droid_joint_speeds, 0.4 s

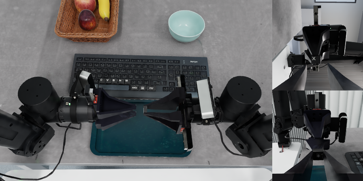R joints 33 91 12 78 -57 -1, 176 -25 154, 1 100 -2, 100 -1 -2, 14. L joints -33 93 13 80 59 -89, 174 17 159, -2 -100 0, 1 0 100, 27. Camera -33 5 623, 48 0 -87, -1 -100 0

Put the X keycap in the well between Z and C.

[0.00, 0.00, 0.01, -0.01, -0.02, 0.00, 0.92, -0.03, 0.03, 0.02, 0.01, -0.03, 0.00, 0.68]
